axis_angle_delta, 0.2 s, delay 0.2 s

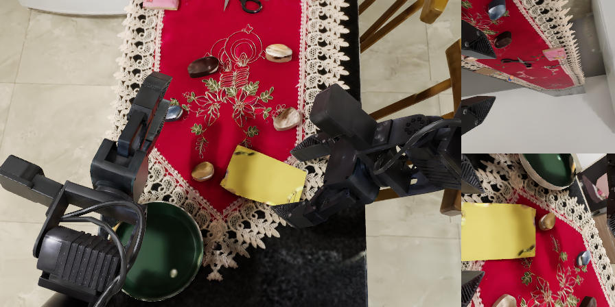R 346 -41 16, 5 65 -76, 92 -32 -21, 94. L 445 131 129, 94 -26 -23, 19 -19 96, 51. Camera 148 5 720, 33 5 -94, 2 -100 -4

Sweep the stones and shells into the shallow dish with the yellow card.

right position: 0.0 0.0 0.0; rotation: 0.86 -0.26 0.44 0.2; gripper: 6.5
left position: 0.0 0.0 0.0; gripper: 5.0
